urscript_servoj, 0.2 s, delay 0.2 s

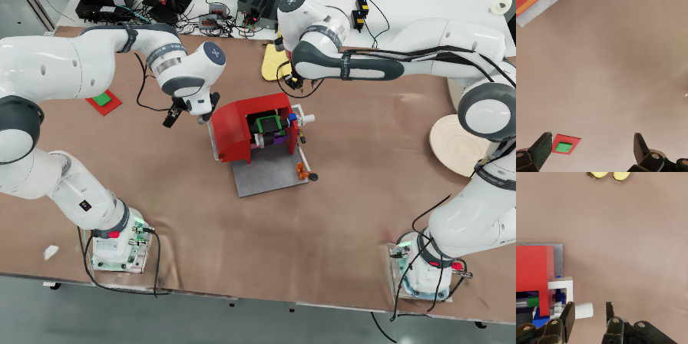R joints 10 27 48 -88 -34 96 44, 459 -89 284, 10 -26 -96, 35 -89 27, 33. L joints -40 -13 -3 -140 24 104 49, 333 370 239, 3 54 -84, -98 18 8, 85. Camera -283 28 1110, 44 3 -90, 9 -100 1
servoj([0.1750, 0.4701, 0.8442, -1.5374, -0.5852, 1.6756, 0.7704]) # right
rq_move(156) # right
servoj([-0.6953, -0.2240, -0.0587, -2.4389, 0.4265, 1.8211, 0.8549]) # left
rq_move(1) # left

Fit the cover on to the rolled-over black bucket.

servoj([0.3536, 0.5032, 0.7870, -1.4526, -0.7651, 1.5689, 0.9082]) # right
rq_move(154) # right
servoj([-0.6151, -0.2566, 0.0458, -2.4962, 0.3960, 1.9701, 0.9292]) # left
